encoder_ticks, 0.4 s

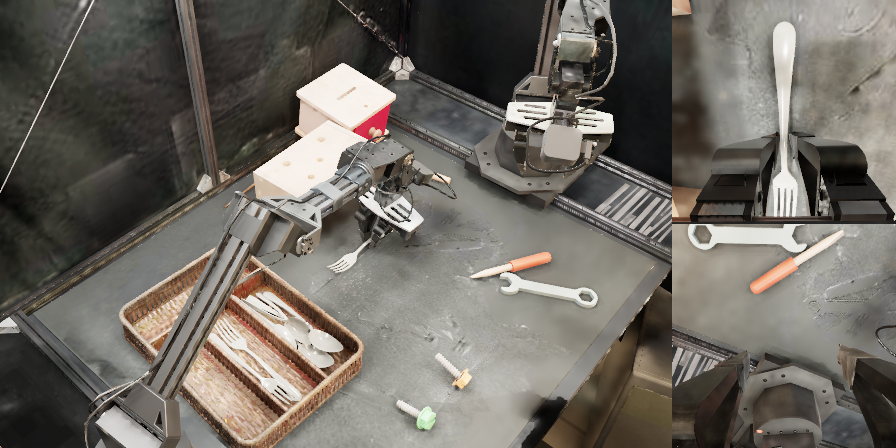R joints 31 -15 19 0 87 1, -134 -231 224, 1 -1 -100, 86 51 0, 59. L joints 5 53 -42 11 78 6, 100 -93 14, 17 1 -99, -99 0 -17, 7. Camera -464 611 917, 49 -53 -69, -74 -67 0
2396,1882,2265,2043,3043,2063,59,2110,2656,1572,2178,2934,2112,7

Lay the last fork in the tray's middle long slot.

2396,1882,2265,2043,3043,2063,59,2106,2645,1564,2178,2957,2112,0
